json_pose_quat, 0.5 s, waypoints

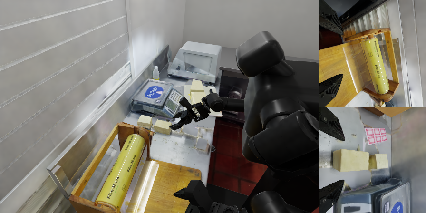R 415 -245 78, 77 1 -64, 1 -100 0, 95. L 269 343 259, 79 -19 -59, -25 -97 -2, 95. Camera 199 601 888, 26 -75 -61, -94 -33 1
{"right": {"position": [0.415, -0.245, 0.078], "rotation": [0.004, -0.906, -0.003, -0.423], "gripper": 0.095}, "left": {"position": [0.269, 0.343, 0.259], "rotation": [0.049, 0.883, -0.117, 0.452], "gripper": 0.095}}

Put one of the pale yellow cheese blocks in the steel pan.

{"right": {"position": [0.468, -0.245, 0.032], "rotation": [0.003, -0.906, -0.006, -0.422], "gripper": 0.094}}
